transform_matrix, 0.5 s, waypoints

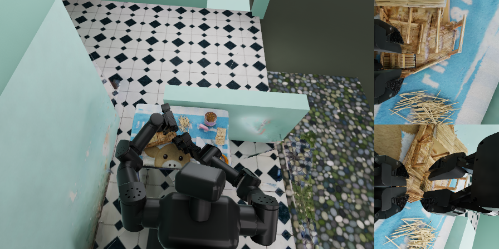R 529 153 27, 60 61 -51, 71 -70 -1, 2. L 565 192 51, 18 8 -98, 41 -91 0, 29. Camera -98 43 1347, 49 3 -87, 8 -100 1
right matrix: 0.364 0.715 0.597 0.529 0.365 -0.699 0.615 0.153 0.857 -0.006 -0.515 0.027; gripper: 0.002
left matrix: 0.896 0.406 0.182 0.565 0.398 -0.914 0.078 0.192 0.198 0.002 -0.980 0.051; gripper: 0.029

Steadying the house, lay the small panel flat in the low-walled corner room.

right matrix: 0.374 0.713 0.593 0.526 0.374 -0.701 0.607 0.150 0.849 -0.005 -0.528 0.020
left matrix: 0.897 0.404 0.178 0.563 0.396 -0.915 0.081 0.191 0.196 -0.002 -0.981 0.039; gripper: 0.023
